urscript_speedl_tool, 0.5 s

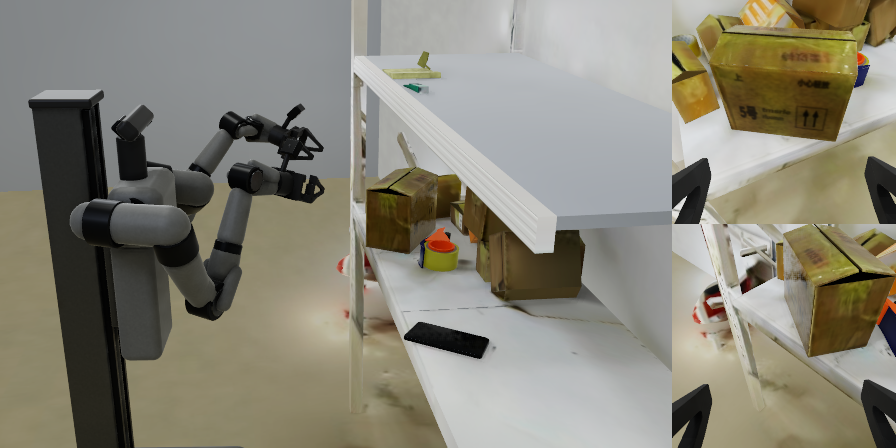R -74 599 1912, 56 33 76, 80 1 -60, 90. L -61 582 2189, 90 35 -27, -29 0 -96, 89. Base. Camera 814, 0 34 94, 100 0 0

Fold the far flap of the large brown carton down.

speedl(in_tool([0.000, 0.000, 0.000, 0.00, 0.00, 0.00]), a=5) # right
rq_move(2) # right
speedl(in_tool([0.000, 0.000, 0.000, 0.00, 0.00, 0.00]), a=5) # left
rq_move(2) # left
set_base([0.048, -0.004, -0.027])
